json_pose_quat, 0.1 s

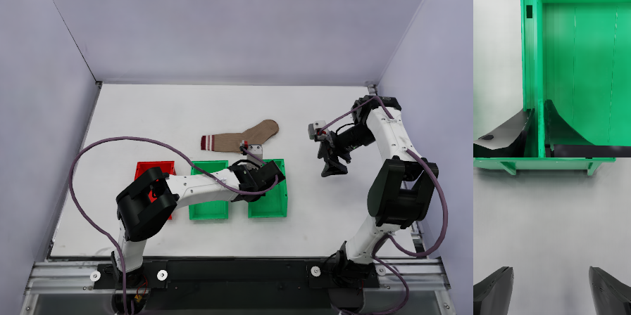R 294 -257 145, -6 65 -75, 100 1 -7, 62. L 259 -45 52, 64 -5 -77, 0 -100 6, 3. Camera -177 12 946, 52 -1 -85, -1 -100 1
{"right": {"position": [0.294, -0.257, 0.145], "rotation": [0.270, -0.666, -0.658, -0.224], "gripper": 0.062}, "left": {"position": [0.259, -0.045, 0.052], "rotation": [0.029, 0.941, 0.008, 0.337], "gripper": 0.003}}

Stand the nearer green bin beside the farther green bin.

{"right": {"rotation": [0.270, -0.666, -0.658, -0.225]}, "left": {"gripper": 0.042}}
